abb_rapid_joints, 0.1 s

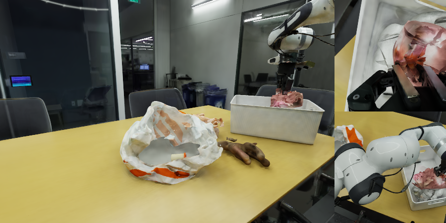R joints -39 41 4 -70 -1 106 -88, 577 -423 184, -8 11 -99, -78 61 13, 28. Camera 18 554 351, 86 -44 -26, -46 -89 0
MoveAbsJ [-39.2,41.4,3.5,-70.0,-0.6,105.7,-88.3], vmax, fine, tool0;
g_MoveTo 28.2;

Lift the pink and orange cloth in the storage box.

MoveAbsJ [-39.0,42.1,3.1,-71.4,-0.7,107.6,-87.4], vmax, fine, tool0;
g_MoveTo 0.4;
